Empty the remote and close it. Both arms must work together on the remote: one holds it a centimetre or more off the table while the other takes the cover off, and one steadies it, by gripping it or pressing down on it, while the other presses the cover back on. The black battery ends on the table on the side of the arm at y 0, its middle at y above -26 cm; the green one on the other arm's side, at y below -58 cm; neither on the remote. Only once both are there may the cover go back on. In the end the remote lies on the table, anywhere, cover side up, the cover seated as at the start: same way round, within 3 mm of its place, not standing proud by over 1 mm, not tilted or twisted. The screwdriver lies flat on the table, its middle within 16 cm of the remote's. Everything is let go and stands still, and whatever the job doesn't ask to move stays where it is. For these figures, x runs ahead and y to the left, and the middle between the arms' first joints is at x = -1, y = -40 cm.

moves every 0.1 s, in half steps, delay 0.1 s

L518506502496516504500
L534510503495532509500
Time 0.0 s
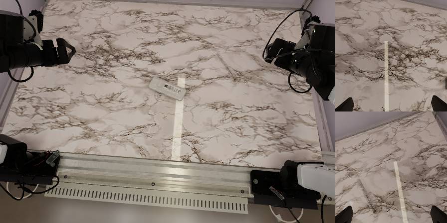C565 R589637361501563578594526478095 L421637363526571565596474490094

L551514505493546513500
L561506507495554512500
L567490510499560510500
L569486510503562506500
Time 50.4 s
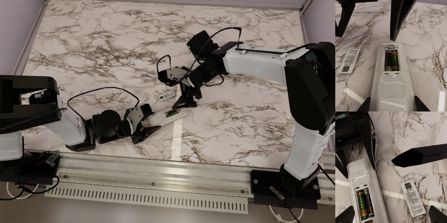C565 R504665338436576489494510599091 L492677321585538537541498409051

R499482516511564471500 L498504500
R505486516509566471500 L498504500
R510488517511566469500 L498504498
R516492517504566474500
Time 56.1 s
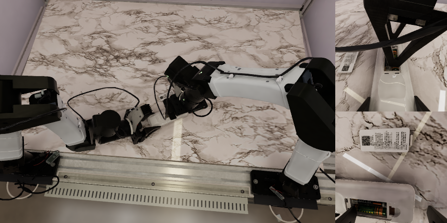C565 R510674329476597509590518540086 L492677321585538537541499409051

R488508495 L440608483486500543490
R488508497 L440608481486500543490
R488508497 L440608481486500543490
R488508497 L440608481486500543490
R488508497 L440608483486500543490
R488506497 L440608483486500543490
R488506497 L440608483486500543490
R488506497 L442608481486500543490
R486506495 L442608481486500543490
R481506494498494500500 L440608481486500543490
R481506494 L438610483486500545490
R481508494 L438610483486500545490
R481508494 L440608483486500543490
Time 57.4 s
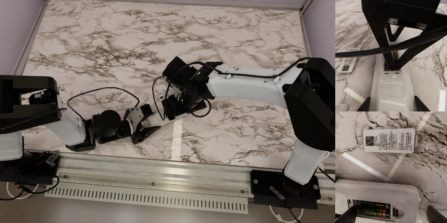C565 R510674329477597509590518541086 L492677321585538537541499409051

R481508494 L440610481486500545490
R481508494 L440610481486500545490
R483508493 L440608481486500543490
R481508494 L438610481486500545490
R481508494 L438610481486500545490
R481508494 L440608483486500543490
R483508493 L438610483486500543490
R484512499496496500500 L438610483486500543490
R484514503 L440608481486500543490
R485518507496498498500 L442608481486500543490
R485518507 L442608481486500543490
R486518505 L440608481486500545490
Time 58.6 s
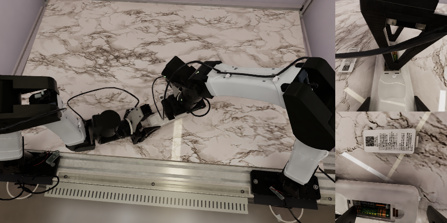C565 R509674329478597508590517540086 L491677321585538538541499409051

R486516505498498502495 L440610481486500545490
R484516505500498502495 L440610481486500545490
R486516505500498502494 L438610483486500545490
R489516507500498500494 L438610483486500545490
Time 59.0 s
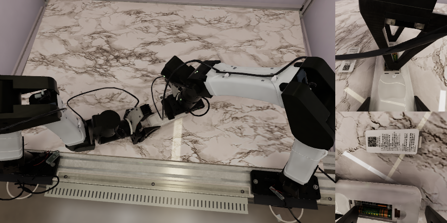C565 R509674329477597507590518541081 L491677321585538538541499409051

R491516507500498500494 L438610483486500545490
R493516507500500500494 L440610481486500545490
R495516509502500498494 L440610481486502545490
R495516509502500498494 L440610481486500545490
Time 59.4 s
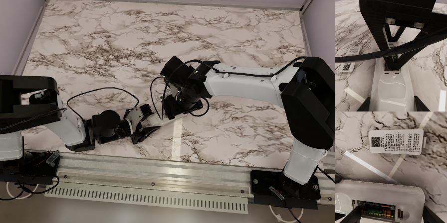C565 R508674329476597507589519541074 L491677321585538538541499409051

R495516509502500498495 L440610483486500545490
R495516509502500498495 L440610481486502545490
R495516509502500498507 L440610483486500545490
R495516509 L440610481486500545490
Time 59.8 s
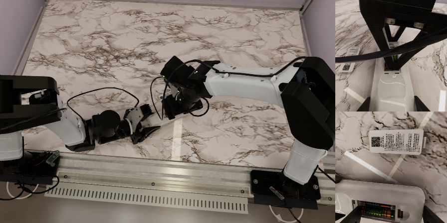C565 R508674329476597507589519541074 L491677321585538538541499409051

R495516509 L440610479486502545490
R495516509 L440610481486500545490
R495516509 L440610483486500545490
R495516509 L440610481486500545490
R495516509 L438610483486500545490
R495516509502500498490 L440610481486500545490
R495516509 L440610483486500545490
R495516509 L440610481486500545490
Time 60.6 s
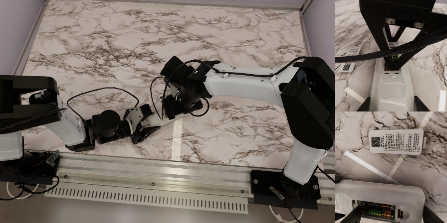C565 R508674329476597507589519541074 L491677321585538538541499409051

R495516509 L440610483486500545490
R495516509 L440610481486500545490
R495516509 L438610483486500545490
R495516509 L440610483486500545490
R499512506500500502490 L438610483486500545490
R500508502498500504490 L440610481486500545490
R502508502499500506490 L440610481486500545490
R500508500497500508490 L440610481486500545490
R500508500497500508490 L438610483486500545490
R500508500497500508490 L438610483486500545490
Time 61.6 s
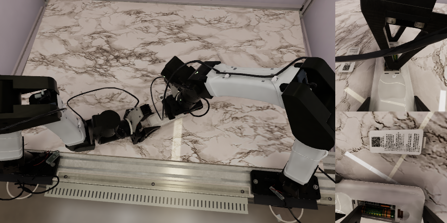C565 R508674329475597507589520541074 L491677321585538538541499409051

R500506500495500510490 L438610483486500545490
R500506500493498511490 L440610481486500545490
R500506500491498513490 L440610481486502545490
R502504500491498513490 L440610481486500545490
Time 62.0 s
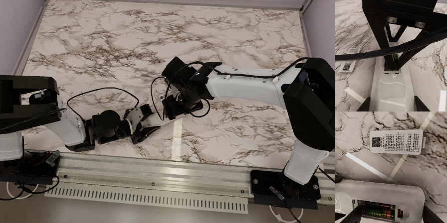C565 R508674329474596508589520541074 L491677321584538538541499409051

R502504500489498515490 L440610481486500545490
R502504500487498517490 L440612479484502546490
R502502500488498519490 L440612483486500545490
R502500500486498521490 L438612483486500545490
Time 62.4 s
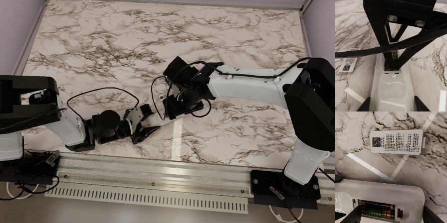C565 R508674329471596508588523541074 L491677321585538538541499409051

R502500500484498522490 L440612479484502546490
R504500500484498524490 L440612481486502545490
R504500498484498526490 L440612479486502545490
R504498500482498526490 L440612479484502546490
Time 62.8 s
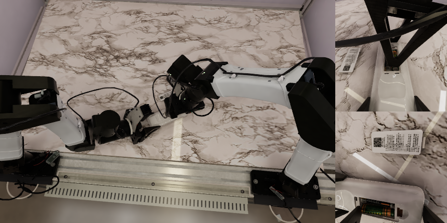C565 R508674329466594505587530540074 L491677321585538538541499409051

R504498498482498528490 L440612479484502546490
R504500498482498526490 L440612479484502546490
R504502498488498519490 L440612479486502545490
R493496495491496515492 L440612479486502545490
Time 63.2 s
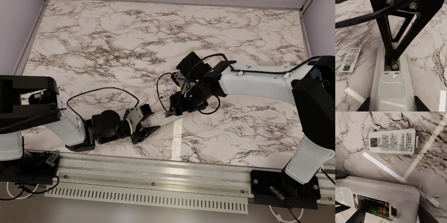C565 R510674330456590499584541536064 L491677321585538538541499409051

R493494495495494509493 L440612479484502546490
R493494495497494508495 L440612479484502546490
R491494493497494508500 L440612479484502546490
R489494493497494508500 L440612479486502545490
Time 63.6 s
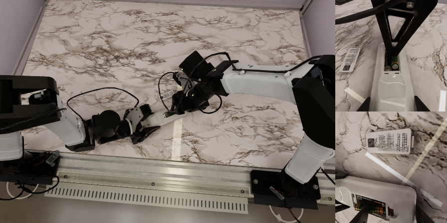C565 R510674330456590499584542535058 L491677321585538538541499409051

R489494493497494508500 L440612479486502545490
R491494493497496506500 L440612479486502545490
R491494495499496506500 L440612479484502546490
R492494497 L440612481484502546490
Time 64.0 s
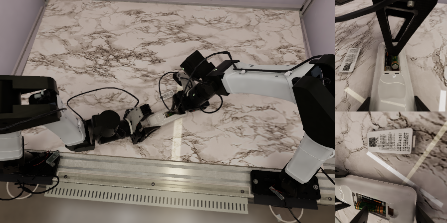C565 R511674330454589498583543536058 L491677321584538538541499409051

R494494497 L440612481484502546490
R494494497 L442612479486502545490
R494494497 L442612479486502545490
R494496497 L440612479486502545490
R494496499 L440612481486502545490
R498488500 L440612481486500545490
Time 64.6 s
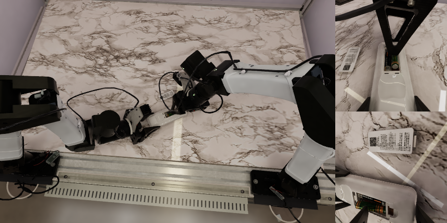C565 R510674330454589498582544536058 L491677321584538538541499409051

R502480502 L442612481484502546490
R500476502505502493518 L442610481484502546490
R498472500515504487518 L442610481486500545490
R496474502520506474526 L442610481486502545490
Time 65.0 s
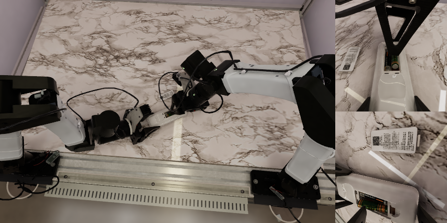C565 R509673329452588496581545538074 L491677321584538538541499409051

R503480508523508464514 L442610481486502545490
R503482512523510462509 L442610483486500545490
R508486517521512462500 L442610481484502546490
R508490521518510472500 L442610481484502546490
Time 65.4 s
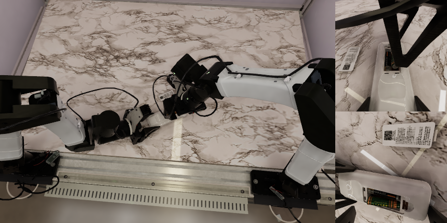C565 R508672327464593502585532542088 L491677321585538538541499409051

R508492523514510481500 L442610483486500545490
R508492523513510487500 L442610481486502545490
R508490523511510489500 L442610481486502545490
R508490525511510489500 L442610481486500545490
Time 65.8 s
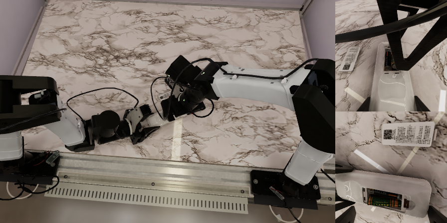C565 R507672326467594503586528542088 L491677321585538538541499409051

R508490523511510489500 L442610481486502545490
R510492523511508489500 L442610481486500545490
R516500521509508489500 L442610483486500545490
R524510516507508487500 L442610481486502545490
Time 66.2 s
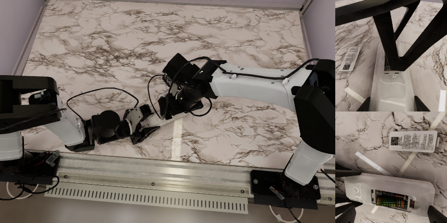C565 R505669328467594506586528542088 L491677321584538538541499409051

R525512512505506488500 L442610483486500545490
R519510508503504492500 L442610483486500545490
R512508503501502494500 L442610481486500545490
R508506501 L442610483486500545490
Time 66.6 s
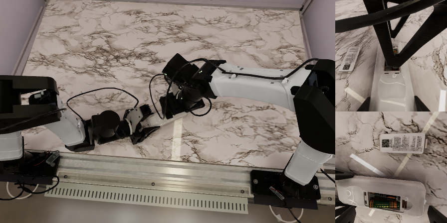C565 R507670329471595509589523541088 L491677321584538538541499409051

R504504500 L442610483486500545490
R502504498 L442610483486500545490
L442610483486500545490
L442610483486500545490
L442610485486500545490
R498508500 L442610483486500545490
R496512502498500498500 L442610483486500545490
R496514504 L442610483486500545490
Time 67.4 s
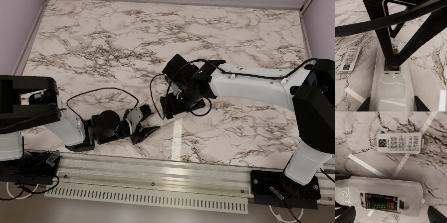C565 R508671329473596509589522540088 L491677321584538538541499409051

R494514505498500498500 L442610483486500545490
R492508505 L442610483486500545490
R491502507500500502500 L442610483486500545490
R491500507 L442610483486500545490
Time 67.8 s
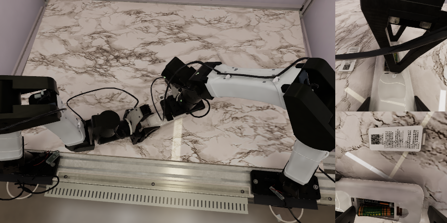C565 R508674328475597507590520540088 L491677321584538538541499409051

R491500507 L442610483486500545490
R491500507 L442610483486500545490
R491500507 L442610483486500545490
R491500507 L442610483486500545490
R490500505 L442610483486500545490
R490498505 L442610485486500545490
R490498505 L442610485486500545490
R490498505 L442610483486500545490
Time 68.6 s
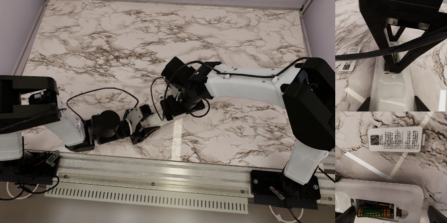C565 R508674329475597507590520540088 L491677321584538538541499409051

R490498505 L442610481486500545490
R491500507 L442610481486500545490
R491498507 L442610483486500545490
R493498507500498502495 L442610485486500545490
R493500507500500502495 L442610483486500545490
R493498507502500502494 L442610483486500545490
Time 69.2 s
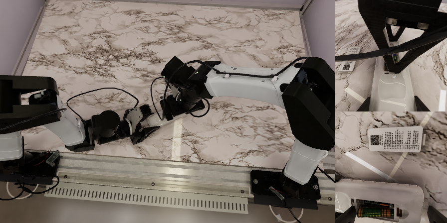C565 R508674328475597506590520540086 L491677321584538538541499409051

R497500506502500502494 L442610483486500545490
R497500506504500502494 L442610483486500545490
R499500508504500502494 L442610483486500545490
R501500508504500500494 L442610483486500545490
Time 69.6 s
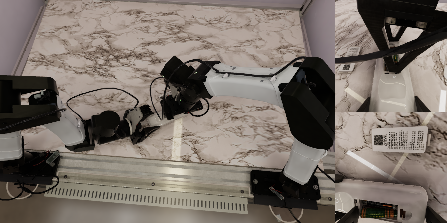C565 R507674328475597505589521540080 L491677321584538538541499409051

R501500508504500500495 L442610483486500545490
R501500508504500500495 L442610483486500545490
R498500504504500500494 L442610483486500545490
R498500500504498500494 L442610483486500545490
